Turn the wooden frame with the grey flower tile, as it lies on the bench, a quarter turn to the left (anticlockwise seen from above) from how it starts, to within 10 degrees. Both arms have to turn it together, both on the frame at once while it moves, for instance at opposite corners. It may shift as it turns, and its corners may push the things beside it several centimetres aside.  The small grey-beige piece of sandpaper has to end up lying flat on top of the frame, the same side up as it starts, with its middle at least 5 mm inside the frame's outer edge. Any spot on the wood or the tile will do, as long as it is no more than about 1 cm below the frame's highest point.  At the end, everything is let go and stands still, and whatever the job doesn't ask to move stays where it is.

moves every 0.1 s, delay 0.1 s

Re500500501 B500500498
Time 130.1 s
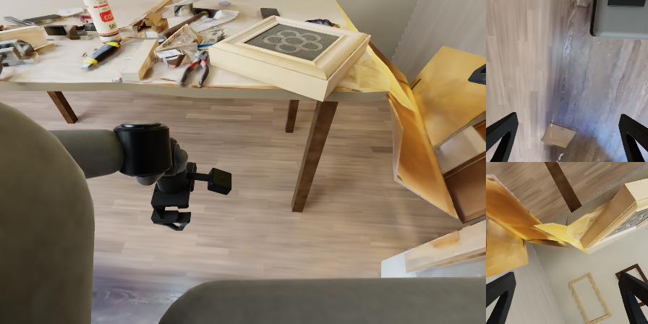C546 R581541318498562579415457531089e613568222 L467615322497600501504501400089e416527267

R500498501500500502500e500501502 L501499502
R498497503501500504500e501501504
R496494506501499506500e502501507
R495491508501499508500e504501510
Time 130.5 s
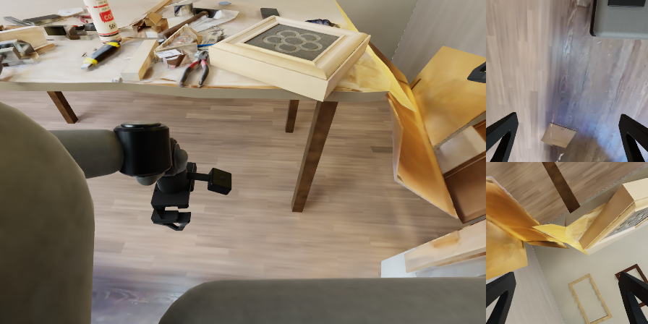C546 R581541319495562578417454531089e614568224 L467615322497600501504501400089e416527267

R492489510501497510500e505501513
R491486511502497512500e505501514
R490484512502497513500e505500516
R489481513502497514500e506499518
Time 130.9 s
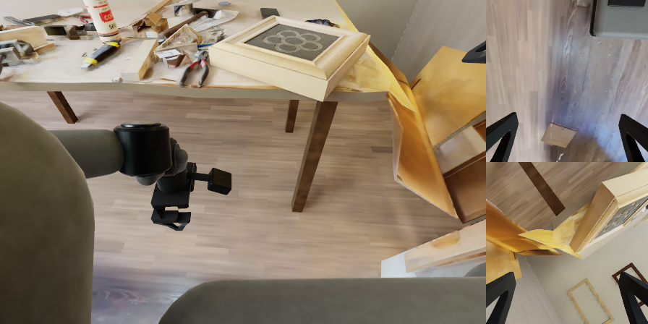C546 R577537324483560578423442528089e616568230 L467615322497600501504501400089e416527267

R487479514501496515500e507497521
R486476514501495516500e507496522
R485474514500495517500e507494524
R484472515499495518500e507492525
